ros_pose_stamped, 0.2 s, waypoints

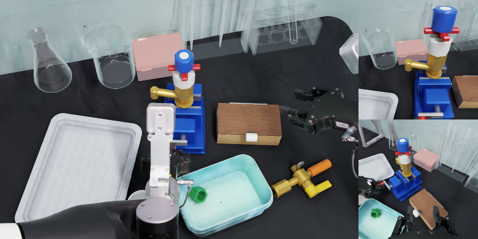R 492 -200 215, 66 56 -50, 65 -76 0, 36. L 512 19 76, 81 -16 -56, -17 -99 3, 15. Camera 98 59 852, 52 -8 -85, -15 -99 0
right_pose: {position: {x: 0.4923, y: -0.1999, z: 0.2146}, orientation: {x: -0.813, y: -0.299, z: -0.470, w: 0.172}}
right_gripper: {position: 0.0363}
left_pose: {position: {x: 0.5122, y: 0.0188, z: 0.0760}, orientation: {x: 0.880, y: -0.068, z: 0.467, w: 0.053}}
left_gripper: {position: 0.0149}

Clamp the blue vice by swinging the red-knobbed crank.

right_pose: {position: {x: 0.4922, y: -0.2003, z: 0.2147}, orientation: {x: -0.813, y: -0.299, z: -0.469, w: 0.172}}
right_gripper: {position: 0.0360}
left_pose: {position: {x: 0.5110, y: 0.0132, z: 0.0903}, orientation: {x: 0.879, y: -0.069, z: 0.469, w: 0.057}}
left_gripper: {position: 0.0021}
